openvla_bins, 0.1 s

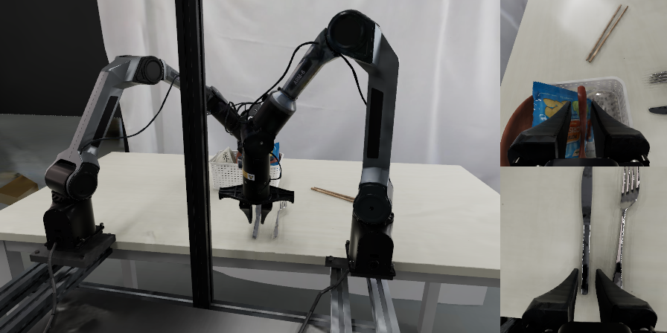R 15 117 831, 2 78 62, 99 5 -9, 21. L 41 -47 1087, 70 65 29, -18 56 -81, 23. Camera 413, 0 -95 -31

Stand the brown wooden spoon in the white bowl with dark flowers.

128 128 128 128 128 128 53 133 133 130 128 128 128 59
